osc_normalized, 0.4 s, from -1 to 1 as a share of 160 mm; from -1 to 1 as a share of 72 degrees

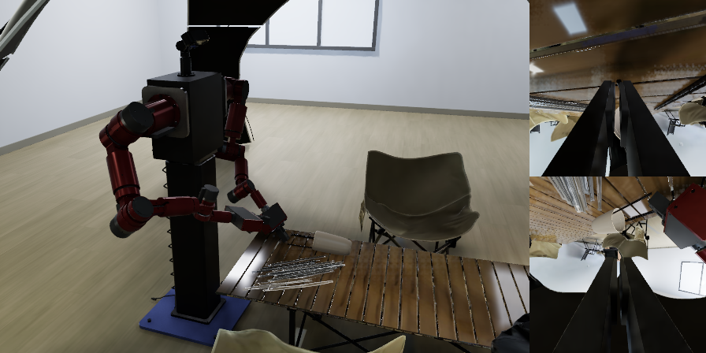R 389 -135 198, 59 75 -31, -79 62 0, 2. L 409 58 30, 64 -9 -77, 15 99 0, 4. Camera 952 -1674 976, -32 88 -34, 94 34 0

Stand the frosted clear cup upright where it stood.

[0.000, 0.000, 0.000, 0.000, 0.000, 0.000, 0.95, 0.037, -0.012, -0.050, 0.000, 0.000, 0.000, 0.94]
